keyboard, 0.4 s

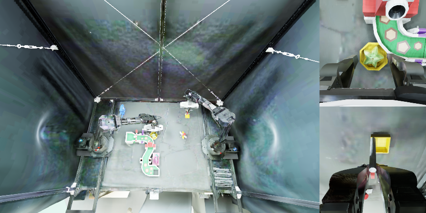R 270 1146 504, -2 95 -31, 100 1 -3, 6. L -22 1173 323, 3 97 -24, -100 2 -3, 59. Camera 1226, 2 90 45, 100 -2 0

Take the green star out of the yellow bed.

R> x6
